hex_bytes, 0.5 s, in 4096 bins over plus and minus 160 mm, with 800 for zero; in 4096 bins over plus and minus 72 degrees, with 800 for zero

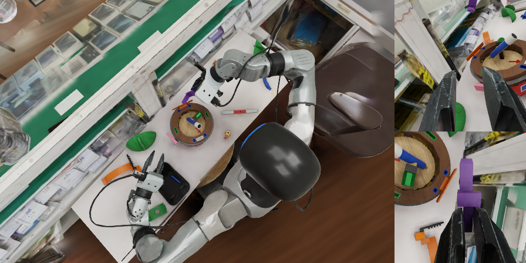R -9 703 311, -59 80 -8, -74 -50 45, 7. L -124 736 107, 29 10 95, 87 38 -30, 22. Camera 919, 0 97 24, 100 0 0

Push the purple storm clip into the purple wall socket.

40247B967972756965FFF7148E06A178C798637BF3
